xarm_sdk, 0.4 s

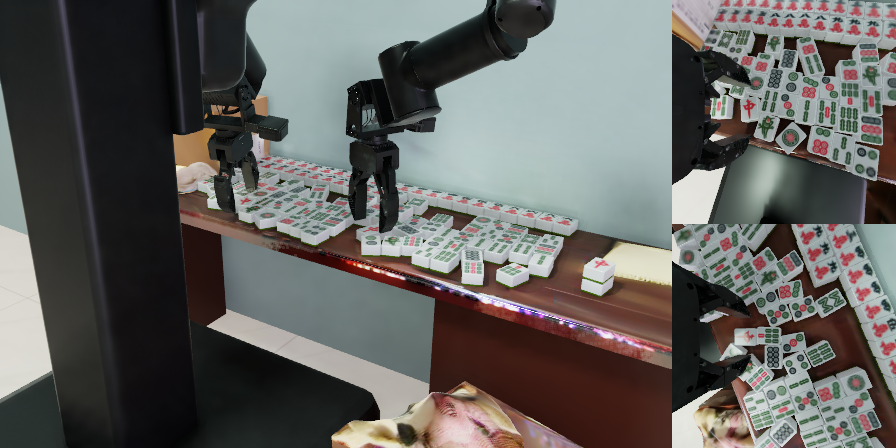R 244 -178 28, 0 0 -100, -38 -92 0, 44. L 218 120 20, 21 4 -98, -96 -19 -21, 56. Camera -800 -779 534, 77 50 -39, 55 -84 0
right.set_servo_cartesian([243.9, -177.8, 28.3, 180.0, -0.2, -22.5])
right.set_gripper_position(452)
left.set_servo_cartesian([218.4, 120.0, 19.7, -167.8, -0.2, -78.9])
left.set_gripper_position(577)

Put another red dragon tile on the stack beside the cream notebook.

right.set_servo_cartesian([244.0, -177.5, 26.9, 180.0, -0.2, -22.5])
right.set_gripper_position(217)
left.set_servo_cartesian([217.5, 120.5, 17.3, -167.9, 0.0, -79.0])
left.set_gripper_position(572)
